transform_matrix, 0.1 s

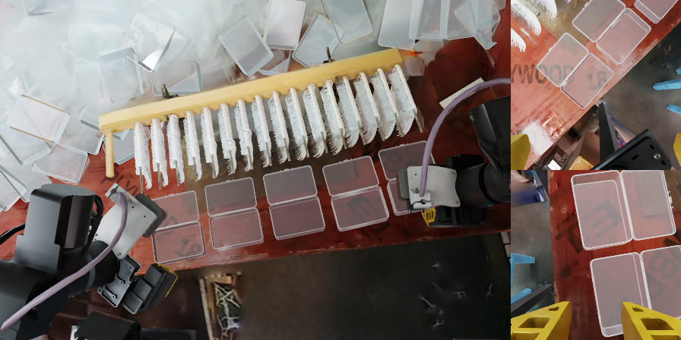R 237 -163 92, 6 49 -87, 99 6 11, 32. L 133 252 189, 33 -24 -91, -58 -81 0, 93. Camera -4 -4 933, 32 12 -94, 4 -99 -12
right matrix: -0.106 0.992 0.062 0.237 0.870 0.063 0.489 -0.163 0.481 0.106 -0.870 0.092; gripper: 0.032
left matrix: 0.741 -0.582 0.334 0.133 -0.530 -0.813 -0.241 0.252 0.412 0.002 -0.911 0.189; gripper: 0.093

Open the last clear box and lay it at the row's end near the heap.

right matrix: 0.284 0.944 0.167 0.223 0.860 -0.328 0.391 -0.175 0.424 0.032 -0.905 0.141
left gripper: 0.094
